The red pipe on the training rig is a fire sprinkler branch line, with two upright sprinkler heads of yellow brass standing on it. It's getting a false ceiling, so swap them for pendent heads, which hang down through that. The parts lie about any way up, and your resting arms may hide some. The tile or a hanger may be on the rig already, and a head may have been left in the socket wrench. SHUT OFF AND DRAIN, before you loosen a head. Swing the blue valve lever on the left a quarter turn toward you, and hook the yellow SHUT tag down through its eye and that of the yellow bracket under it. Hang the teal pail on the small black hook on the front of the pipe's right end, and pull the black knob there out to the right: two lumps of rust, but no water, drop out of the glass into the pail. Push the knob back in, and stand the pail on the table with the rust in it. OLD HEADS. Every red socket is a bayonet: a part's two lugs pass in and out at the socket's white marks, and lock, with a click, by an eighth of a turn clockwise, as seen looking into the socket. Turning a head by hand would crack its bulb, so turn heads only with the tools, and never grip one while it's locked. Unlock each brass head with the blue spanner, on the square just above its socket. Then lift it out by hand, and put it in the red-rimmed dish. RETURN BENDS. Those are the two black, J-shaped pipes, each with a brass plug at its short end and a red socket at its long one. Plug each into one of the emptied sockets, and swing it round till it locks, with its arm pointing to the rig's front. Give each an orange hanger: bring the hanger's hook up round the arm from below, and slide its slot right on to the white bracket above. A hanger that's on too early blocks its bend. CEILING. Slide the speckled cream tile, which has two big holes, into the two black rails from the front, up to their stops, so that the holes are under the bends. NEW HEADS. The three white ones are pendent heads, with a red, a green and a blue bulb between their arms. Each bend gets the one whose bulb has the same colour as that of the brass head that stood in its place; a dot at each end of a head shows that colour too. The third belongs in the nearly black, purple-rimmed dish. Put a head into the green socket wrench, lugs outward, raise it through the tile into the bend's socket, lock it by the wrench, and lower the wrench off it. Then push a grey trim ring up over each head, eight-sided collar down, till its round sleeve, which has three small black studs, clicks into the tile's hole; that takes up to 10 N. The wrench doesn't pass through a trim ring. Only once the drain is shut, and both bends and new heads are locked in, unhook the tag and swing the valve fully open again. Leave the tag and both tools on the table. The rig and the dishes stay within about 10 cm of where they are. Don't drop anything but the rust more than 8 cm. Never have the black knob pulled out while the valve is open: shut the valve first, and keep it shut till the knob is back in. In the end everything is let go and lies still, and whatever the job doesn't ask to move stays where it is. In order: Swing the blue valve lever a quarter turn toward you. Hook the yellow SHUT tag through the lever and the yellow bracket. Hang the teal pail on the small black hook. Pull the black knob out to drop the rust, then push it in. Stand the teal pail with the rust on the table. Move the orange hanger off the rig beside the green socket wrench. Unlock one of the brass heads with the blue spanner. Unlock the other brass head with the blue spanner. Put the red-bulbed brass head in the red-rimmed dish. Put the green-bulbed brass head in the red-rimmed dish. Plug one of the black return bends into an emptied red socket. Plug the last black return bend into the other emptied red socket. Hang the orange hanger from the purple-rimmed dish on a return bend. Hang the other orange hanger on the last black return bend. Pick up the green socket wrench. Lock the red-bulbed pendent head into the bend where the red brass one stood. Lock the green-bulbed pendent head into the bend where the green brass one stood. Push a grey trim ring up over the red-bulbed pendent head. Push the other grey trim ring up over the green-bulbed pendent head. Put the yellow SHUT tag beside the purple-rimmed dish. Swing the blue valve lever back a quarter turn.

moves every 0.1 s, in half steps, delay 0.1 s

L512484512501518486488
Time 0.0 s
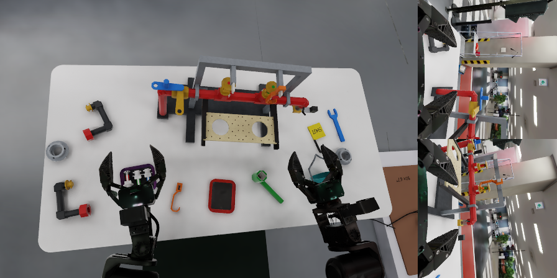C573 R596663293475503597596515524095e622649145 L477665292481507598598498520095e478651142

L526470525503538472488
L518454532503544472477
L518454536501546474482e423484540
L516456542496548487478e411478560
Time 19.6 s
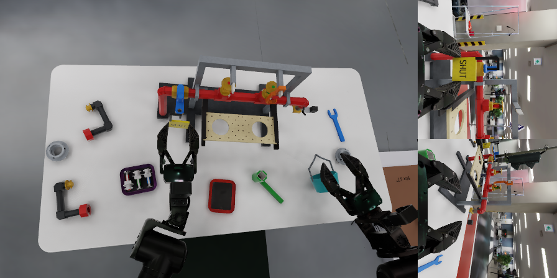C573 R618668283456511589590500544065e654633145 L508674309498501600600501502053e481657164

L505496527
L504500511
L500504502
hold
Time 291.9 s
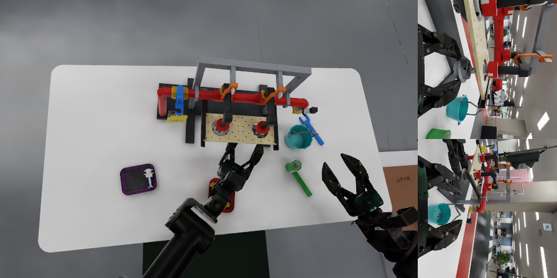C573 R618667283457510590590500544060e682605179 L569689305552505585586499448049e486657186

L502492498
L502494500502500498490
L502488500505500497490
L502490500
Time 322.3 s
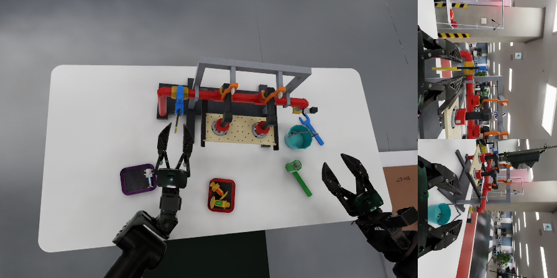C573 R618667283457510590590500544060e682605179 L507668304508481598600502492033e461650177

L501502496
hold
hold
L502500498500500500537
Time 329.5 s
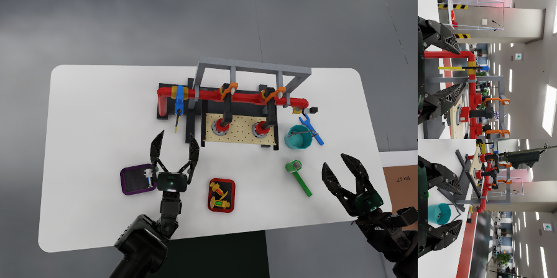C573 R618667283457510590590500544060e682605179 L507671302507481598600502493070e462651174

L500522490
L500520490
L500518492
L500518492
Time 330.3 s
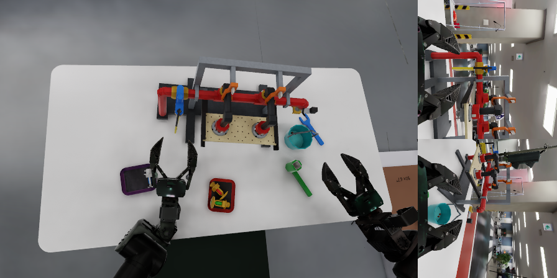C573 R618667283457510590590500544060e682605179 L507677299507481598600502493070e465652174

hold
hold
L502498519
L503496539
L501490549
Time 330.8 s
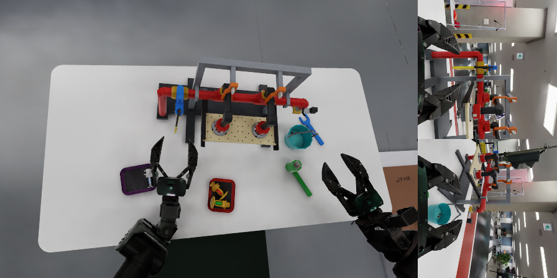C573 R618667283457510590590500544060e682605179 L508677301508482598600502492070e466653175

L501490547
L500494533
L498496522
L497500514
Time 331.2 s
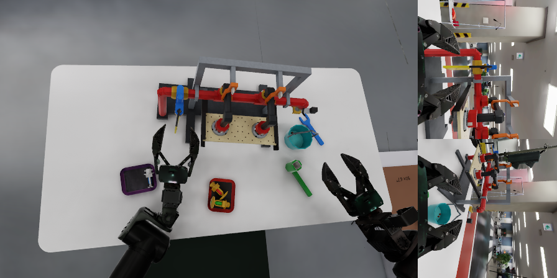C573 R618667283457510590590500544060e682605179 L508676309508481598600502492070e468653180

L498498512
L497500507500498498462
L497500504500498498462
L498500502500500500470
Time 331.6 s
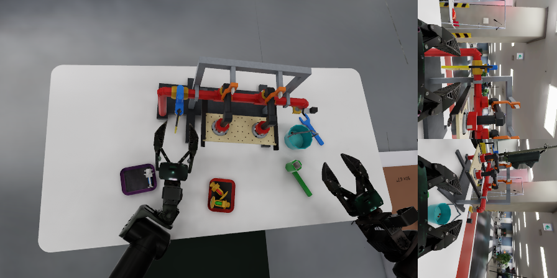C573 R618667283457510590590500544060e682605179 L508676310507481598600502493054e469653181

L496500501500500500488
hold
hold
hold
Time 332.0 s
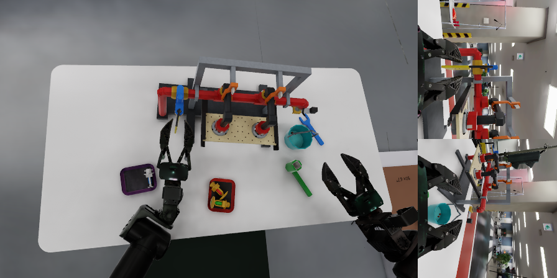C573 R618667283457510590590500544060e682605179 L508676310507481598600501493033e469653181

hold
L498486500
L500470500
L502460500
L502462498
L501478486
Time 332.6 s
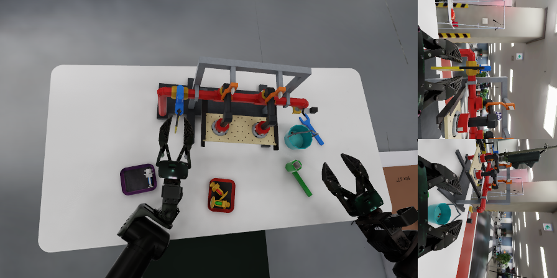C573 R618667283457510590590500544060e682605179 L508670311507481598600502493033e466652180

L502494478
L503504476
L503502484
L505500487
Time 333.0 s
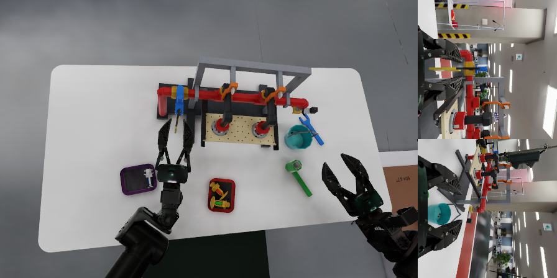C573 R618667283457510590590500544060e682605179 L507669308507481598600501493033e463651178

L505498485
L503500482
L503502482
L503500484
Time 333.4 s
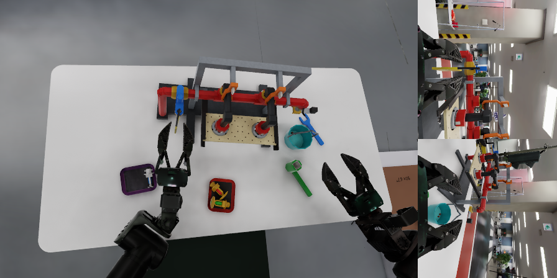C573 R618667283457510590590500544060e682605179 L507668305507481598600502493033e462651176

L504500491
L505500495
L505500497
L505500497
L505500497
L505500497
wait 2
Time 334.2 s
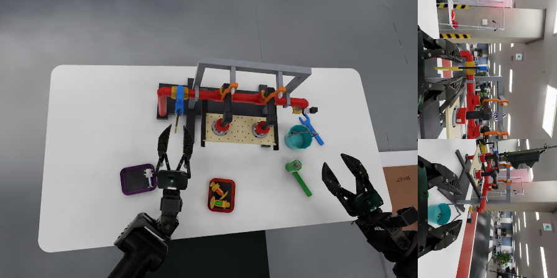C573 R618667283457510590590500544060e682605179 L508669304507481598600502493033e462651175

L502500500500500500538
L500500500500500500538
L500500500500500500528
L500500500500500500511
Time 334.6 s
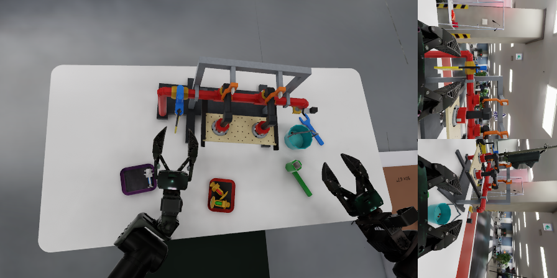C573 R618667283457510590590500544060e682605179 L508668304507481598600502493064e462651175

hold
hold
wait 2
L499514494
L498526487
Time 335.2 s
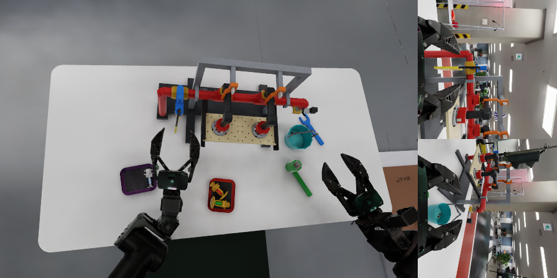C573 R618667283457510590590500544060e682605179 L508668303507481598600501493070e462651175

L497536485
L498530487
L498522491
L500518492
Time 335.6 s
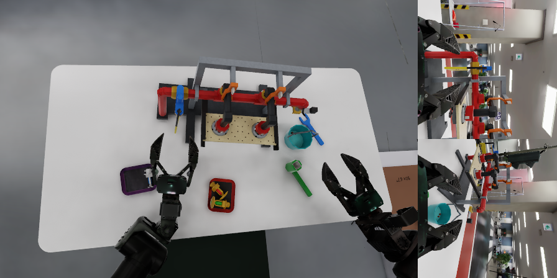C573 R618667283457510590590500544060e682605179 L507673301507481598600501493070e464652174

L499518494
L499518494
L499516494
L499514494
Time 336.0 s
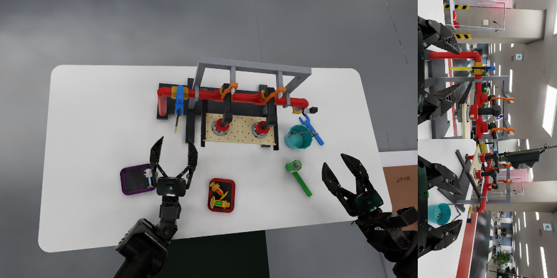C573 R618667283457510590590500544060e682605179 L507676299507481598600501493070e465652174

L501510496
L500506500
hold
hold
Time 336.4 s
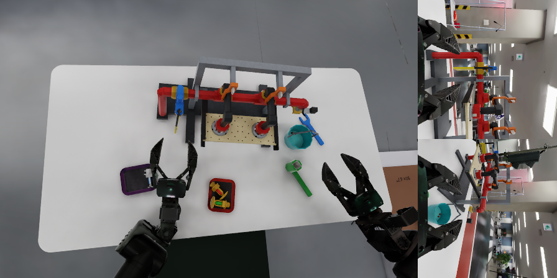C573 R618667283457510590590500544060e682605179 L507678299507481598600501493070e466653174

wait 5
L500494520
L502490541
L501488549
L499490547
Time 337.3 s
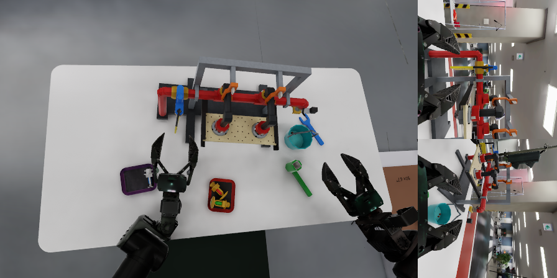C573 R618667283457510590590500544060e682605179 L508677304508481598600501492070e467653177

L498492534
L498494522
L497498514
L496500511
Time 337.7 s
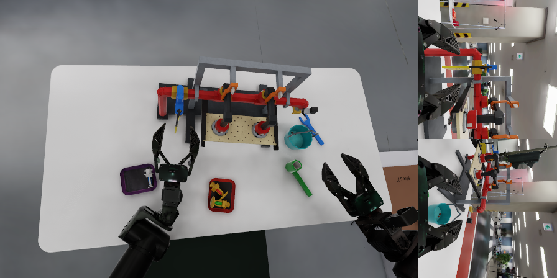C573 R618667283457510590590500544060e682605179 L508676309508481598600502492070e468653181

L497500507500500500462
L497500504500500500462
L496498501500498500470
L496498501500498500488
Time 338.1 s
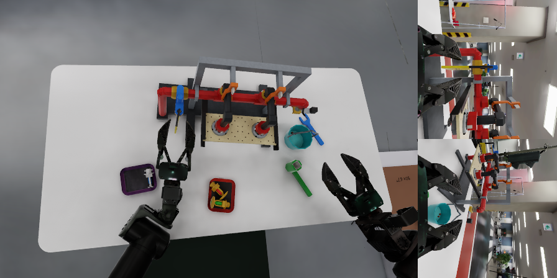C573 R618667283457510590590500544060e682605179 L508676310508481598600502492040e469653182

hold
hold
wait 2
L500484500
L500470500
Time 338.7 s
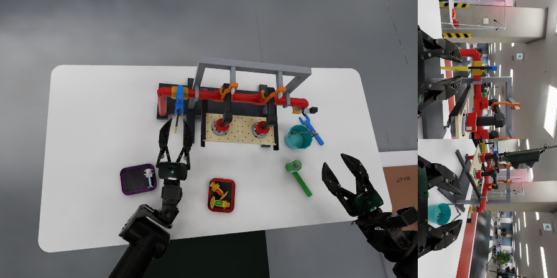C573 R618667283457510590590500544060e682605179 L508675311507481598600502493033e468653182

L498462500
L496466499
L498480487
L498494479
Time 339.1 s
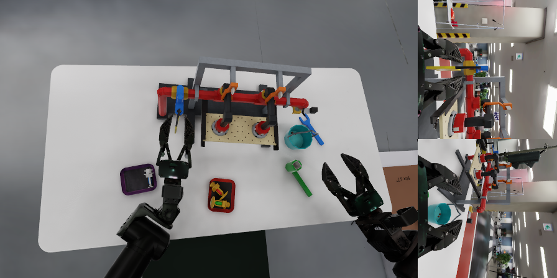C573 R618667283457510590590500544060e682605179 L508668310507481598600502493033e465652180

L498504477
L501504486
L500502488
L501500486
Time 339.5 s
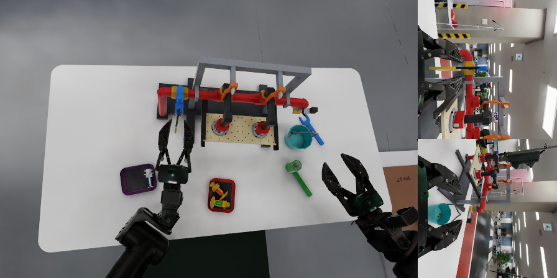C573 R618667283457510590590500544060e682605179 L508668307507481598600501493033e463651178

L499502484
L499502484
L499500484
L502500490
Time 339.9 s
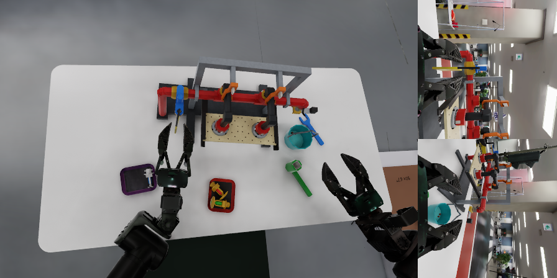C573 R618667283457510590590500544060e682605179 L508668305507481598600501493033e462651176

L501500496
hold
hold
L500502498500500500537
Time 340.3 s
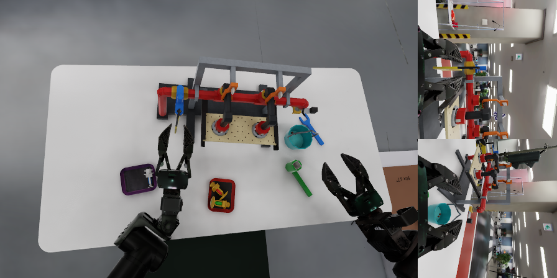C573 R618667283457510590590500544060e682605179 L508668304507481598600502493033e461651175

L500502498500500500537
L500502498500500500528
L500502498500500500512
hold
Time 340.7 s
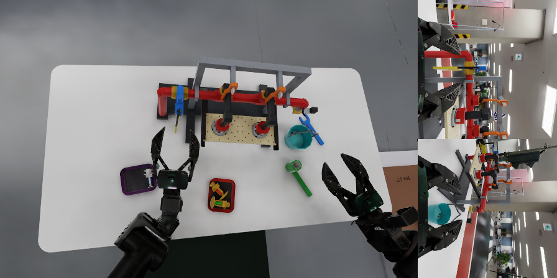C573 R618667283457510590590500544060e682605179 L508668304507481598600501493069e462651175

hold
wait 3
L499516494
L498528487
L499532485
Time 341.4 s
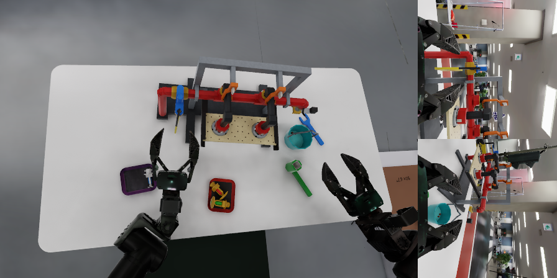C573 R618667283457510590590500544060e682605179 L507670303507480598600502493070e462651175

L500524488
L500520490
L502518492
L501516494
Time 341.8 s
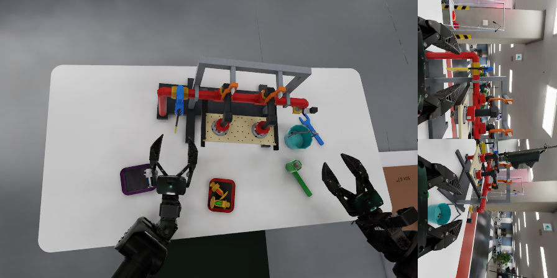C573 R618667283457510590590500544060e682605179 L507674300507481598600502494070e464652174

L501512494
L501514494
L501512494
L501508496
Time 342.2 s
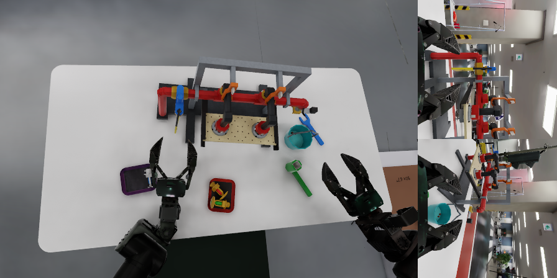C573 R618667283457510590590500544060e682605179 L507677299507481598600502494070e465652174

hold
hold
hold
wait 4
L502496521500512500460
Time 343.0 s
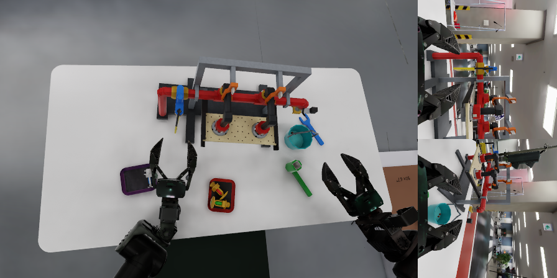C573 R618667283457510590590500544060e682605179 L507678299507481598600501493070e465652175

L503492539500524498460
L492488541502516500460
L494490533502506502478
L500496520500502500490
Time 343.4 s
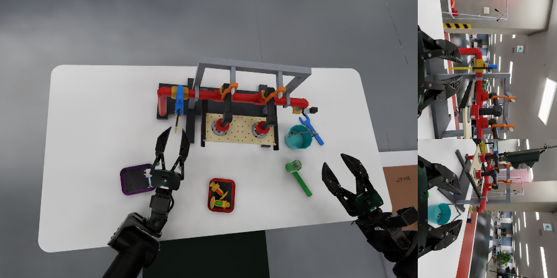C573 R618667283457510590590500544060e682605179 L508677305518481596598501482029e464651179

L499496514
L501500506500498500477
L499500504500498500477
L500500502500500500486
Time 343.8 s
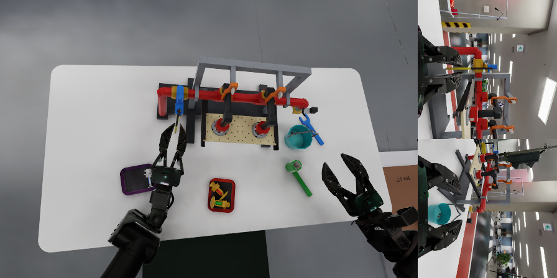C573 R618667283457510590590500544060e682605179 L508676307518481596598501482010e464652180

hold
hold
hold
L498484502
L498470502
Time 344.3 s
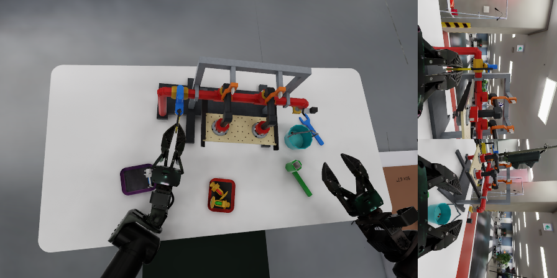C573 R618667283457510590590500544060e682605179 L508676307518481596598501482005e464651180

L502460500
L502458500
L500474488
L496488479
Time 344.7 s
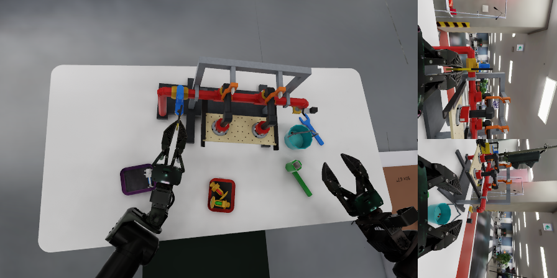C573 R618667283457510590590500544060e682605179 L508670307519481596598501481005e460649179

L496500477
L499498485
L498496489
L498496487
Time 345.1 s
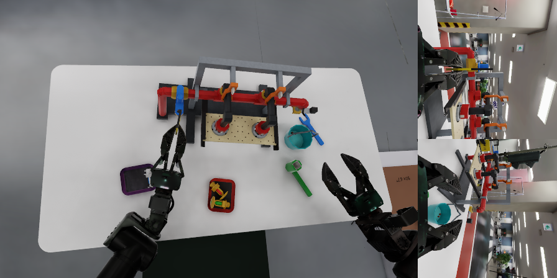C573 R618667283457510590590500544060e682605179 L508670303518481596598501481005e458648177

L499496484
L499496484
L499496485
L498496491
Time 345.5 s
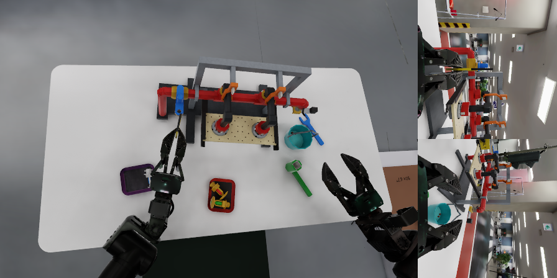C573 R618667283457510590590500544060e682605179 L508670301518481596598501481005e457648175

L498496498
L498496500
L498496500
L498496500
L498496500
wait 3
